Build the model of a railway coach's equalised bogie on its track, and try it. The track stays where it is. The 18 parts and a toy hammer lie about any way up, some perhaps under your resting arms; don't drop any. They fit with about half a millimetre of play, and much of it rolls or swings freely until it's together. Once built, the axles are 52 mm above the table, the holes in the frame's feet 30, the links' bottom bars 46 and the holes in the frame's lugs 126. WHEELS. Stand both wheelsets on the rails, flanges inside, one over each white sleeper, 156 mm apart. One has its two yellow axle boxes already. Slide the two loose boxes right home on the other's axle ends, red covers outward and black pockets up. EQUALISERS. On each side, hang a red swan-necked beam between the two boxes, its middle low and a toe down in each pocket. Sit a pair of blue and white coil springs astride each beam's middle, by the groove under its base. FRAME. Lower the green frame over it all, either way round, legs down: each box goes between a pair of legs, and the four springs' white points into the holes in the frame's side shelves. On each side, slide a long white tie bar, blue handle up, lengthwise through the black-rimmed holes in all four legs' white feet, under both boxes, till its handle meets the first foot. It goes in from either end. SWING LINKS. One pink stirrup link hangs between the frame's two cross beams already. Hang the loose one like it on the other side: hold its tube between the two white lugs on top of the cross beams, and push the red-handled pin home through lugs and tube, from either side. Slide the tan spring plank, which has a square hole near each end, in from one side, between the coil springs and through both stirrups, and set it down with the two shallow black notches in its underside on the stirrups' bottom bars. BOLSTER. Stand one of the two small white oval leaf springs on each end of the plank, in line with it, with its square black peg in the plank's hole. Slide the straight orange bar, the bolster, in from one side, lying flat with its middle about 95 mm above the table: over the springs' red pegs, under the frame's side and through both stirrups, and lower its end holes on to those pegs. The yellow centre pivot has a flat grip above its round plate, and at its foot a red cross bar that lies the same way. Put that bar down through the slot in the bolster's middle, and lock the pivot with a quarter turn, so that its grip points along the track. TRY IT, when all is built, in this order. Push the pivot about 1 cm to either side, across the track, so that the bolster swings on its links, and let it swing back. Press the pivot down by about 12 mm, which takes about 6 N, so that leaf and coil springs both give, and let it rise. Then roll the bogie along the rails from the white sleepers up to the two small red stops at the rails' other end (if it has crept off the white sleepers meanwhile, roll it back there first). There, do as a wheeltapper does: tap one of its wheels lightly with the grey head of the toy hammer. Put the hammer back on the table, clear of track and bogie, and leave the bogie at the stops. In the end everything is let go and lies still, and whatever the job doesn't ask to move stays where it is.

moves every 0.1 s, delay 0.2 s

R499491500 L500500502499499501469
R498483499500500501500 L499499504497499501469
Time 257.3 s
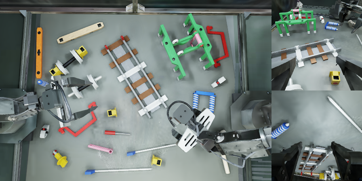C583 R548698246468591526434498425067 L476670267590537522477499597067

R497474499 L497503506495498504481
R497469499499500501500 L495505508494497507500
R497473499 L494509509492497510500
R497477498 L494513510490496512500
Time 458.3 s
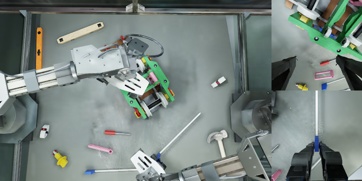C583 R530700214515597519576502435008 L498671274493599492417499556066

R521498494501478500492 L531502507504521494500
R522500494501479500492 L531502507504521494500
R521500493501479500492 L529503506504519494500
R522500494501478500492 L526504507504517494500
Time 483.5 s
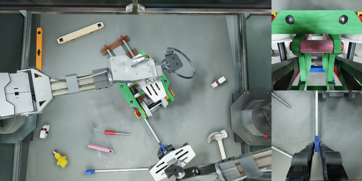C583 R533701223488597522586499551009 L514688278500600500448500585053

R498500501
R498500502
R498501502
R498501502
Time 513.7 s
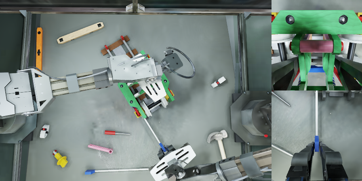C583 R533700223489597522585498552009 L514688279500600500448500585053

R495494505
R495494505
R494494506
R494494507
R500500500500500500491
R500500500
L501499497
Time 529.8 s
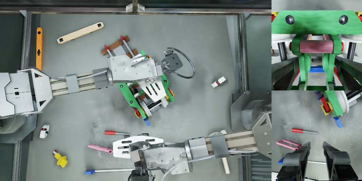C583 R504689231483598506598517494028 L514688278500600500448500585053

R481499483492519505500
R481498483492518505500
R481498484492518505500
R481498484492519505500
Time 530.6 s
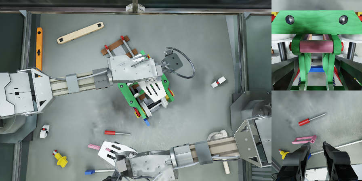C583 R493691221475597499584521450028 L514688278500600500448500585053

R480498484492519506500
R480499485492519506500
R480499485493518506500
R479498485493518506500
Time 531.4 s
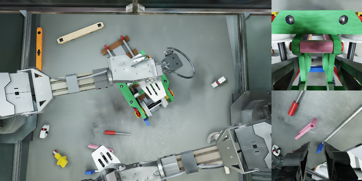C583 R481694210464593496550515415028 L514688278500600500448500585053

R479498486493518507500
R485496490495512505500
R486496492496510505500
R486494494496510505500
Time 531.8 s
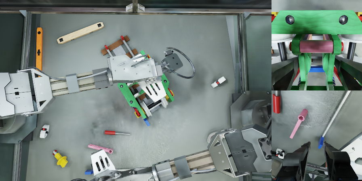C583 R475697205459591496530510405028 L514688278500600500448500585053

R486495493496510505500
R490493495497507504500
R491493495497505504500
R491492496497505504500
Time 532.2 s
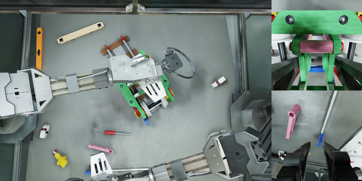C583 R472698203456590498519507402028 L514688278500600501448500585053

R490493497497506504500
R491493497498506504500
R491492496498505504500
R492493496498504504500
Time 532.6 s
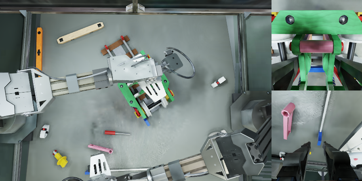C583 R470699202455589498513505401028 L514688278500600501448500585053

R493493497498503503500
R494491499499502503500
R496491499499501503500
R496491499499501503500
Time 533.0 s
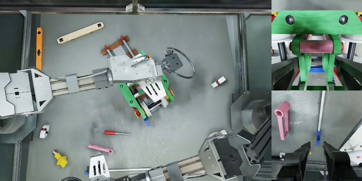C583 R469699201454589499510503401028 L514688278500600501448500585053

R497490499
R497491501
R498492500
R498492500
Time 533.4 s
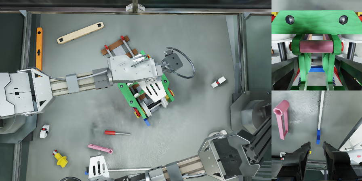C583 R468699201453588499509503400028 L514688278500600501448500585053

R499492500
R500492499
R500494500
R500496501
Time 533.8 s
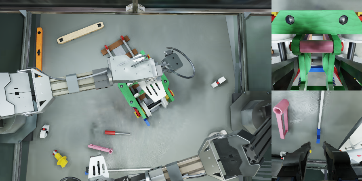C583 R468698201452588499509503400028 L514688278500600501448500585053

hold
hold
hold
hold
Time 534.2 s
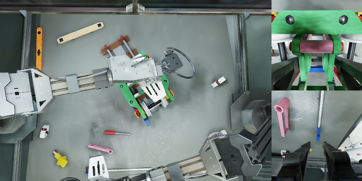C583 R468697201451587498508503400028 L514688278500600501448500585053

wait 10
R497505499499502500500
R495511497499504500500
R492515497499504501500
R492521496499503500500
R494524494
R495521496
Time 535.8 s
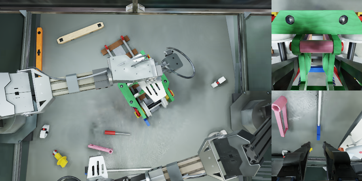C583 R466699201450587499504501400028 L514688278500600501448500585053

R496519496500501500500
R497517498
R497517498
R498516498
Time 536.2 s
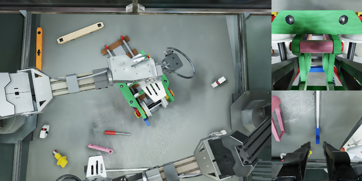C583 R465702201449586499502500400028 L514688278500600501448500585053

R499517497
R498516499
R498515498
R499512500
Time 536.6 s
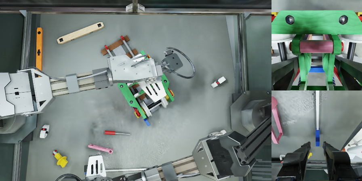C583 R464704200449586499502501400028 L514688278500600501448500585053

R499511499
R499510499
R499510499
R500511500
R500508499
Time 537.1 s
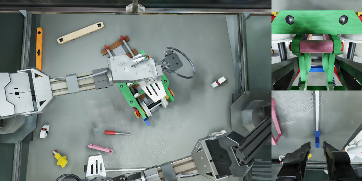C583 R464705200449586499502501400028 L514688278500600501448500585053

R500504500
R500502499
hold
hold
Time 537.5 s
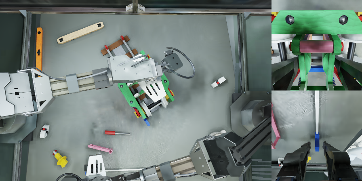C583 R464707200450587500502501400028 L514688278500600501448500585053

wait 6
R500500500500500500472
R500500500500500500472
R500501500500500499485
R500500499500500500492
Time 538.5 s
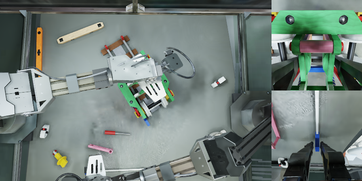C583 R464707200450587500502501400008 L514688278500600501448500585053

R500500500500500500492
R501500499500500500492
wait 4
R502489501
R504479502499499500492
R516474506499497501492
R525472509499495502492
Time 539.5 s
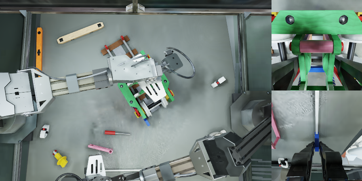C583 R465707200451587500502501400008 L514688278500600501448500585053

R532476510499491502492
R536483510499488502492
R531489511499489501492
R532491511499488501492
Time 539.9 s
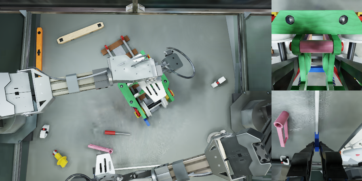C583 R476702202451587494514501401008 L514688278500600501448500585053

R535493511499486501492
R530493509499488501492
R531495508499487501492
R535496508499485501492
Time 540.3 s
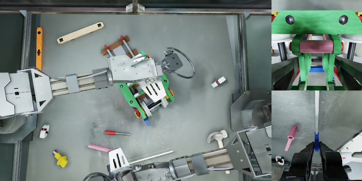C583 R488701204453587486531501405008 L514688278500600501448500585053

R527496507498489500492
R529497507498489500492
R534497507498485500492
R526498506499489500492
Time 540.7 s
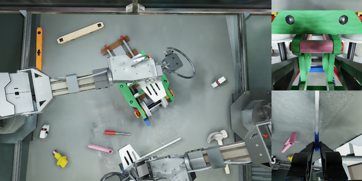C583 R501700205457587476551502414008 L514688278500600501448500585053

R527498506498490500492
R534500506499485499492
R525500505499489499492
R527500505498489499492
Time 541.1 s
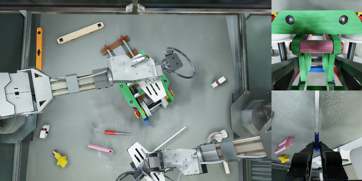C583 R510700206461587469565502424008 L514688278500600501448500585053

R535501505498485499492
R527501505498490498492
R528501504498489498492
R535503504499484498492
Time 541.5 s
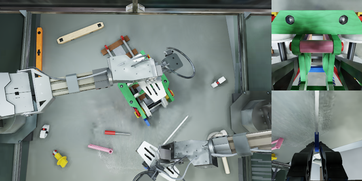C583 R521699207467586462578502437008 L514688278500600501448500585053

R541502505499482498492
R543503505499481497492
R544503505499480497492
R543503505499480497492
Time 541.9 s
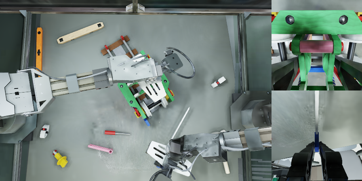C583 R534699208477587456591502458008 L514688278500600501448500585053

R544504504498481497492
R543503504498480497492
R543503503499480497492
R543503503499480497492
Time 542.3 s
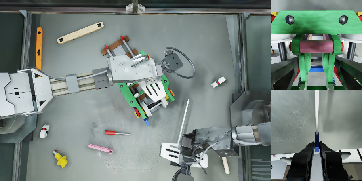C583 R546699209488587452598502481008 L514688278500600501448500585053

R544504502499479497492
R545505501499478496492
R545504501500478496492
R542504501500479496492
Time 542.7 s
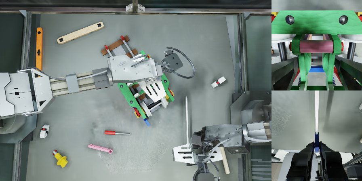C583 R561699210503587450599502510008 L514688278500600501448500585053

R531504500499485496492
R527505500499487496492
R526504500500487496492
R526504499500486496492
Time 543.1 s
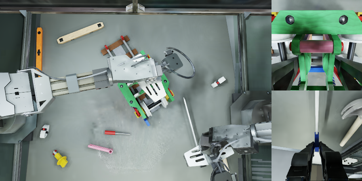C583 R570699210513587452596502529008 L514688278500600501448500585053

R519504499500491496492
R513504498500490496492
R511504497500487497492
R505504498500489497492
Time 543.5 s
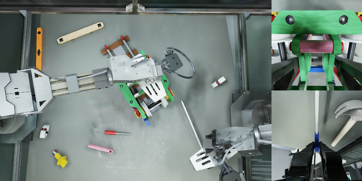C583 R575699210519587455591502542008 L514688278500600501448500585053

R498504499499492497492
R496504501499495496492
R498504501500497496492
R498504502500499496492
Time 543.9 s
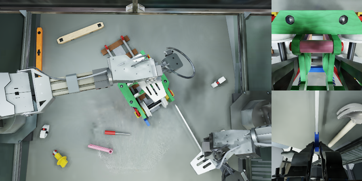C583 R574699210524587457586502551008 L514688278500600501448500585053

R498504504500500496492
R498503505499500497492
R498503505499500497492
R499504503500500497492
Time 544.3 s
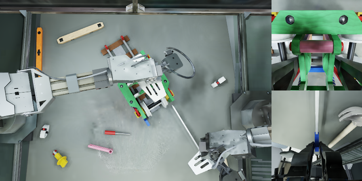C583 R573699211524587457586502552008 L514688278500600501448500585053

R500504502500501497492
R501504501500500496492
R502504501500501496492
R502504500499500496492
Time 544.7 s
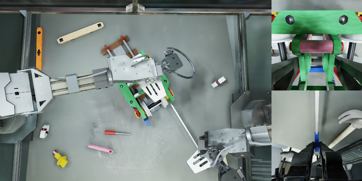C583 R572699211524587458585502552008 L514688278500600501448500585053

R502504500499500496492
R501502500
hold
hold
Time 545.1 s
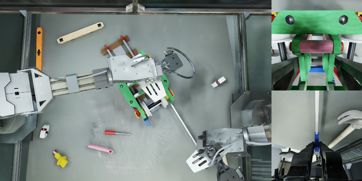C583 R573700211526586457586499552008 L514688278500600501448500585053

hold
hold
hold
R500500501
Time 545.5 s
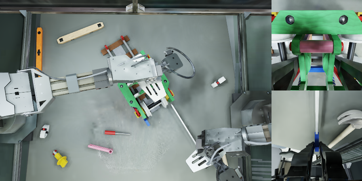C583 R573700212527586457586499552008 L514688278500600501448500585053

R499501503
R498501504501500501492
R498501504
R499501503
R499500502
hold
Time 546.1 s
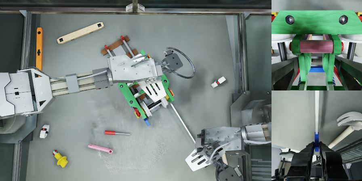C583 R572700212527586457586499552008 L514688278500600501448500585053

hold
hold
hold
hold
hold
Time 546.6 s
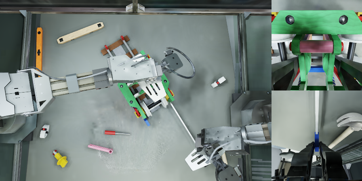C583 R572700213526587458585500552008 L514688278500600501448500585053

hold
hold
hold
R500500499
R499499499
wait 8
R500501500
hold
R499501501
R499501502
R499501501
R499501502
R499501502
R500501503
R500502503
R500502503
R499501502
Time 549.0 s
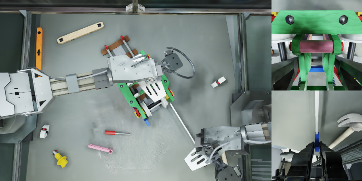C583 R571700213526587457586500552008 L514688278500600501448500585053

R500502503
R499501502
R498501503
R499501503
